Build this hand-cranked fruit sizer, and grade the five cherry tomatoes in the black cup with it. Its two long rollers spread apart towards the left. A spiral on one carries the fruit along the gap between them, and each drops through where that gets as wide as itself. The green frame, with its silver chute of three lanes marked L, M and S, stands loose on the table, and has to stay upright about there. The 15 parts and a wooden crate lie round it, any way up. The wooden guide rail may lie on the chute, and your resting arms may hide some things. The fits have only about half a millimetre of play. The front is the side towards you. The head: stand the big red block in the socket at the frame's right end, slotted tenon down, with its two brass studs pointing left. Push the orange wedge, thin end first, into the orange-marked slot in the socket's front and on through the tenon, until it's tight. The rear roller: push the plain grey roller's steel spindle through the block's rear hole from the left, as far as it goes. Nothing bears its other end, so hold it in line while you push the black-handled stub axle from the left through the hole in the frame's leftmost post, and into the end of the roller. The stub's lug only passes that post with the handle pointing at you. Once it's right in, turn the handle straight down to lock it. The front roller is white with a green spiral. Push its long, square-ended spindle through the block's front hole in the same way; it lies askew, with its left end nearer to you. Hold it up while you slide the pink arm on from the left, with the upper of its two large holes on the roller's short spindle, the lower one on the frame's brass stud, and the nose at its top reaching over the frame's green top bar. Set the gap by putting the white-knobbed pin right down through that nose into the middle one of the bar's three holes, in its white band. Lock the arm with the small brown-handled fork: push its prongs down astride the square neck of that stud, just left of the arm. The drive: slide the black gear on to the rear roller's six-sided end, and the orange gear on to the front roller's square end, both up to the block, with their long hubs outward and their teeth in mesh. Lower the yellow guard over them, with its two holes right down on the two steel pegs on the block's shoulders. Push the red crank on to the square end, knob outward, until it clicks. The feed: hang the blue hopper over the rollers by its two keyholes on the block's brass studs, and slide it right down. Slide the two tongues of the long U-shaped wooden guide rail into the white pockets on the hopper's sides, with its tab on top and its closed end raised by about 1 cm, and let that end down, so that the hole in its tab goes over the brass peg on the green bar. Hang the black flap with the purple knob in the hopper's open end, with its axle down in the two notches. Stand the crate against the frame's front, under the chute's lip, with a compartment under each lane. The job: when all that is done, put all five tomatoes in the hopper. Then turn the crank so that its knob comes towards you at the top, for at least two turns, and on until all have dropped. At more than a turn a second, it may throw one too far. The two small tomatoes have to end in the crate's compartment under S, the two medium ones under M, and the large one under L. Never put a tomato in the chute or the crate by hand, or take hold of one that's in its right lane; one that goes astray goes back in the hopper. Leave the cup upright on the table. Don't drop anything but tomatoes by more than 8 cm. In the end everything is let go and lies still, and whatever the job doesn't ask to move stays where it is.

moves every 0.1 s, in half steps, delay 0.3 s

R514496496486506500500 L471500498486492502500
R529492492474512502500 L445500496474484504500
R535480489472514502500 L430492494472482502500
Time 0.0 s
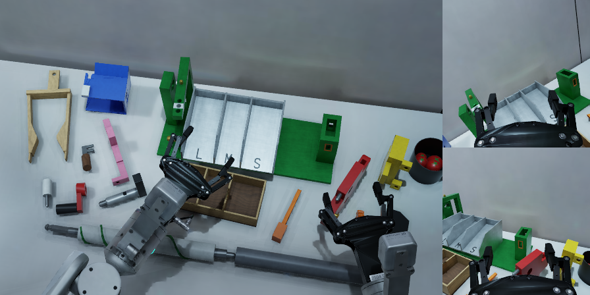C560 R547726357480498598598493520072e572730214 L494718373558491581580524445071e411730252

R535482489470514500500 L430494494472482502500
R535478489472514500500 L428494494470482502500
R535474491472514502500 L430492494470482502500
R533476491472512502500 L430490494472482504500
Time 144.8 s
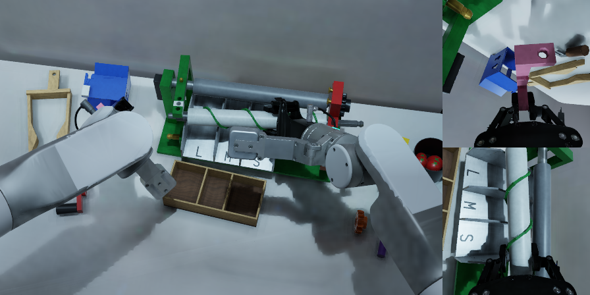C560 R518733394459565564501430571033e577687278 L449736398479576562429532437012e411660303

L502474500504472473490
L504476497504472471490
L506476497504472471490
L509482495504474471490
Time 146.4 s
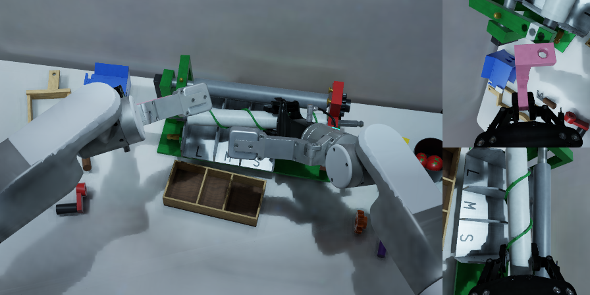C560 R518733394459565564501430571033e577687278 L459727393496580559532557425012e405673299

L505510491504464469490e491518491
L503520493504464469490
L503528493504470471490
L507532491502474469490e494548485
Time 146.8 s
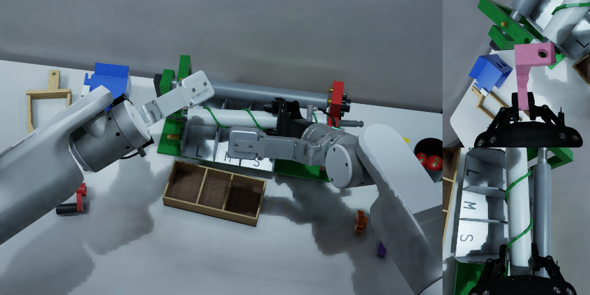C560 R518733394459565564501430571033e577687278 L464728391501579561555550433012e404674299

L507530495502474469490e492528487
L498524500502472473490
L501528496502474473490
L505528495502474473490
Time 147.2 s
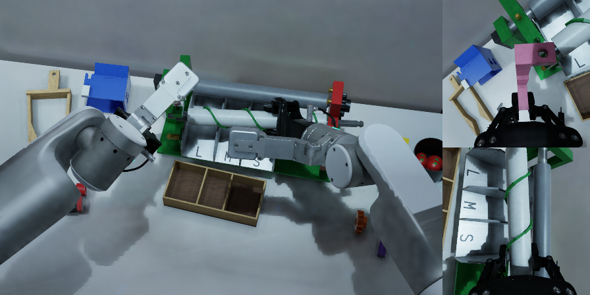C560 R518733394459565564501430571033e577687278 L465732390505577563578537450012e403684296

L505530495502474471490
L507528495502474471490e496526484
L505530493502474473490e496524484
L506526497502476475490
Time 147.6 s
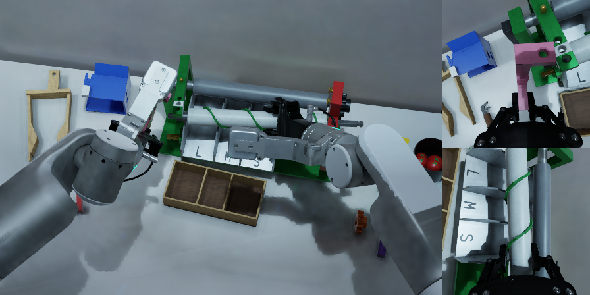C560 R518733394459565564501430571033e577687278 L465738390507574567594518470012e402692292

L508526497501478478490
L508514497500486486490
L508510499501494494490
L512504502501496496490
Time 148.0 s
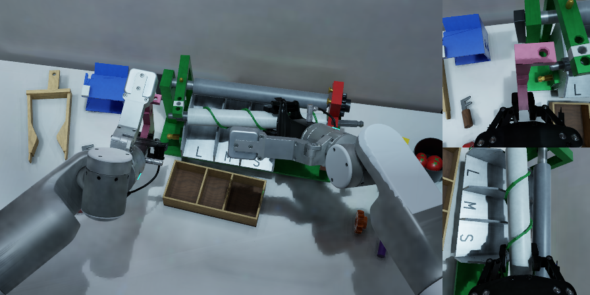C560 R518733394459565564501430571033e577687278 L466742390508572569599503486012e402696290

L514504502
L514504502499496496490
L513504504499496496490
L510504501
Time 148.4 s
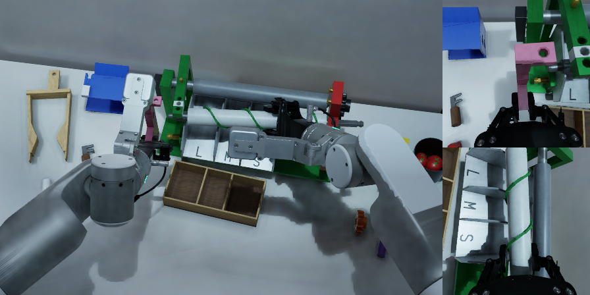C560 R518733394459565564501430571033e577687278 L468744390508571570600498491012e403699289

hold
hold
hold
L506500499
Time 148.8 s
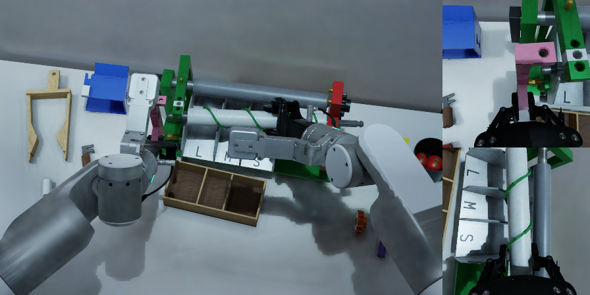C560 R518733394459565564501430571033e577687278 L470745390508571570600496492012e405699290

L510500499500502498490
L514500498
L514500500
L512500500
L506498499
